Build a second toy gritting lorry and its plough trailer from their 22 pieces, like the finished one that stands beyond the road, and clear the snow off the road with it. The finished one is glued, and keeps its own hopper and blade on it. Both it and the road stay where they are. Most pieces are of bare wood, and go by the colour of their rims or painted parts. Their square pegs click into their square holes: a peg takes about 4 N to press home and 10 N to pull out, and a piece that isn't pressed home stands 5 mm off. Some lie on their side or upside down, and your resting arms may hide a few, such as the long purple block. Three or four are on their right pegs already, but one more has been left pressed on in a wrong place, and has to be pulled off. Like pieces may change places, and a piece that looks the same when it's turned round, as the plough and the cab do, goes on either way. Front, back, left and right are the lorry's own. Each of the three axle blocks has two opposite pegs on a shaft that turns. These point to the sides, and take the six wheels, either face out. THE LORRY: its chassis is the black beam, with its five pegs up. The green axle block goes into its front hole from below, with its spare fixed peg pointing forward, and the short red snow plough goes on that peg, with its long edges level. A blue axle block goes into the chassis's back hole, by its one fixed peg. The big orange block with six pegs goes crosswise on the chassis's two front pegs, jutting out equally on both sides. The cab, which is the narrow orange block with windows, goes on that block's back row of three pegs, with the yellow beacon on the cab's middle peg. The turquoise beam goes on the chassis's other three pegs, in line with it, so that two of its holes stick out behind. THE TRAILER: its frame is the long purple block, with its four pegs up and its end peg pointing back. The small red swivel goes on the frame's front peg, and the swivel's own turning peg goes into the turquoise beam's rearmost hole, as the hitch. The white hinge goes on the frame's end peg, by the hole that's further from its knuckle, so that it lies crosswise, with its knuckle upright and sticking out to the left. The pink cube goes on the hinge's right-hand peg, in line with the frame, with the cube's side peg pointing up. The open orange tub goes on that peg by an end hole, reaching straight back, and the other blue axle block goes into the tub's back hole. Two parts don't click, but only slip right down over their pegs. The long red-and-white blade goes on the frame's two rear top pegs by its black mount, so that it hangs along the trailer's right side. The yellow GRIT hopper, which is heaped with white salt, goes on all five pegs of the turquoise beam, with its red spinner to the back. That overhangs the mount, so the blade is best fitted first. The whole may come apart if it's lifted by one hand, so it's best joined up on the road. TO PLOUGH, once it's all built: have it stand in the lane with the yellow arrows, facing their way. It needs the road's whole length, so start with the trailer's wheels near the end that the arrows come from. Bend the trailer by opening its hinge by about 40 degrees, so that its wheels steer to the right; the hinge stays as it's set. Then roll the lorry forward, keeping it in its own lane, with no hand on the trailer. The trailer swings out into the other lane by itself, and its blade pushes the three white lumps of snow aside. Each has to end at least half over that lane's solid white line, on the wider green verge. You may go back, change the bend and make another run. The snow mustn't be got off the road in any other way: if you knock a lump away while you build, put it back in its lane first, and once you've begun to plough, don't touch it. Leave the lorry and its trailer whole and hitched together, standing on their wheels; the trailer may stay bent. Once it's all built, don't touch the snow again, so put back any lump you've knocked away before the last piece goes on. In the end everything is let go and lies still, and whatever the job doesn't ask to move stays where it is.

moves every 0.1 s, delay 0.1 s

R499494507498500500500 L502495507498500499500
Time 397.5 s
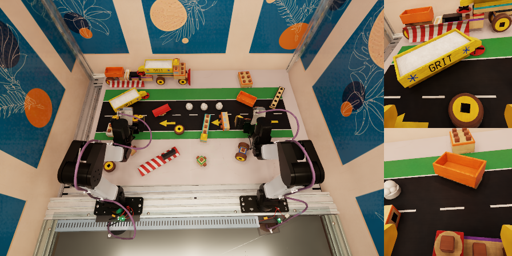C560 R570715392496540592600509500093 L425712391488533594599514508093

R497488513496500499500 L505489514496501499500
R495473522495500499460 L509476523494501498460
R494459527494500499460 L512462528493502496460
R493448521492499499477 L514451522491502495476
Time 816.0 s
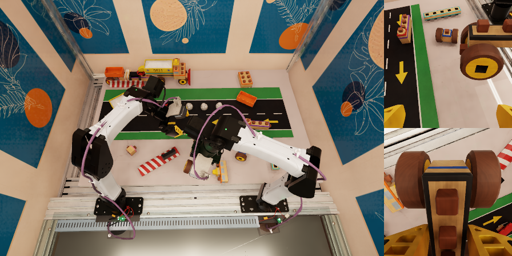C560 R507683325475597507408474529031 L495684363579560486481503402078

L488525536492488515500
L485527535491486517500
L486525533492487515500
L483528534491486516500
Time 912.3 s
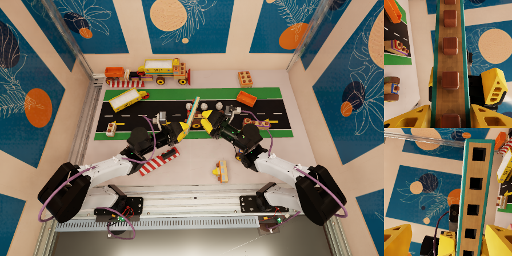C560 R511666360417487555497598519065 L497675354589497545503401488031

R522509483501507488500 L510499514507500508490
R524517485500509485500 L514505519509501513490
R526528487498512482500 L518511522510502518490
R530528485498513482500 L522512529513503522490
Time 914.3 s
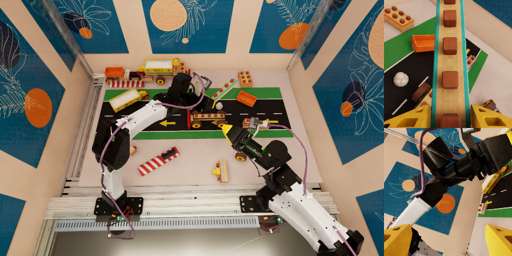C560 R528660344424492565518593532065 L525683391582549530549467419031

R504521504497504495500 L502536504508523519490
R504521504497504495500 L500537500507524518490
R504521504497504495500 L499538498506525517490
R504521505497504495500 L498538495505526516490
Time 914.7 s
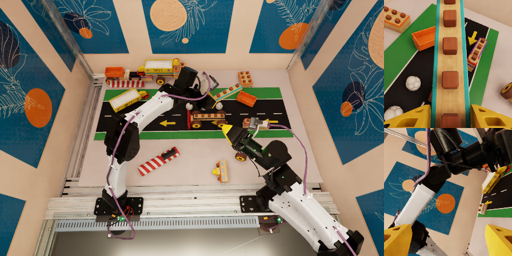C560 R528660344424492565518593532065 L527688396578559522536487408031

R504521505497504495500 L497537494505526515490
R503518504497503495500 L495538491503526514490
R503514503498503496500 L494539489502526513490
R503513503498503497500 L494540487499521510490
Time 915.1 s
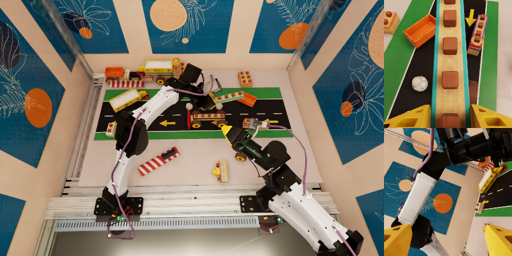C560 R528662344425495565520593531065 L527693398573567514517502401031

R503512503498503497500 L493539486496516507490
R503512503498503497500 L493536487494511504490
R503512503498503497500 L495530489494508502490
R503511503498502497500 L496531490493506502490
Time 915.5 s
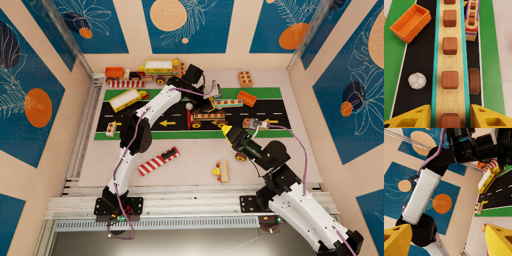C560 R528662344425495566521593531065 L526698397571570510506507400031

R503511503498502497500 L496533490492505502490
R502511502498502497500 L497533491492504501490
R502511502498502497500 L498532491491504501490
R502511502498502497500 L499529493492503500490
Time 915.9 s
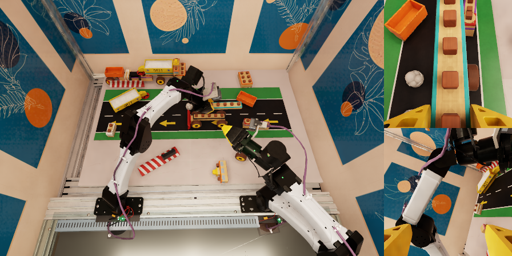C560 R528662345425495566521593530065 L526701396569572508504506400031

R502510502499502497500 L499526494493503499490
R502510502499502497500 L499526494493503499490
R502510502499502497500 L499525493493503499490
R502510502499502497500 L499521494493503499490
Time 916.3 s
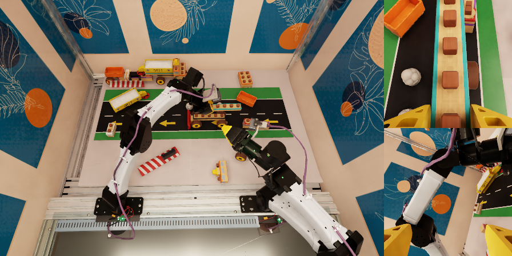C560 R528662345425495566521593530065 L526703396569572507504506400031

R502510502499502498500 L500520494493503499490
R502510502498502498500 L499519494493503499490
R501508501 L499519494493503499490
R501505501 L499519494493503499490
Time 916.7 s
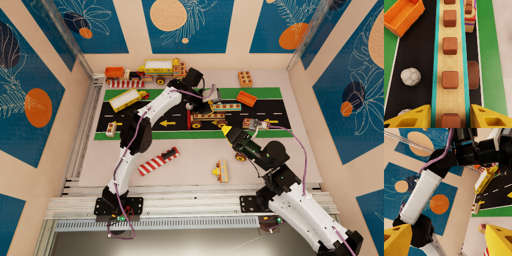C560 R529664345426497567523593529065 L526703396569572507504506400031

R501504501 L499519494493503499490
R501503501 L499519494493503499490
R501503500 L499518494494502499490
R501503500 L499515495495502500490
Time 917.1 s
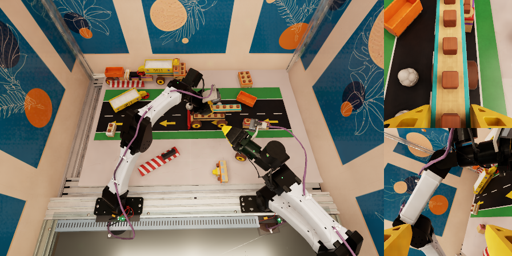C560 R529664345426497567523593529065 L525706395570572504503503400031

R500503500 L500508496497501500490
R500503501 L502503498
R500503501 L501500498
R500503501
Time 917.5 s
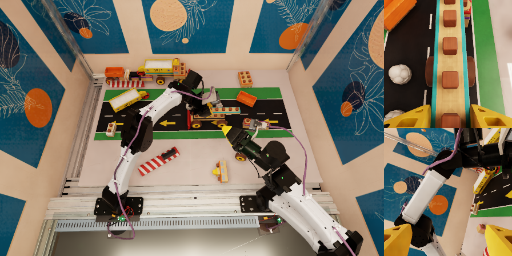C560 R529664345426497568523593529065 L525708394569572502502501400031

R500503500
R500503500
R500503500
R500503500
R500503500
R500503500
